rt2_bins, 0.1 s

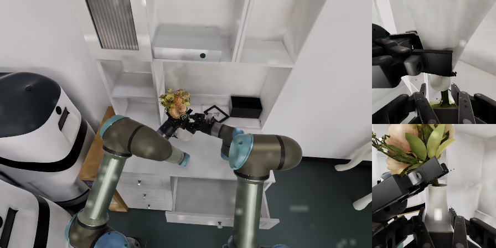R 627 86 249, 43 90 -11, 90 -44 0, 51. L 626 80 335, 61 -61 51, 71 71 0, 52. Camera -86 49 1044, 65 3 -76, 6 -100 2

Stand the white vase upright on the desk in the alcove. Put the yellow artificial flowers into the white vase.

0 128 128 128 128 128 128 224 128 128 125 128 128 128 103
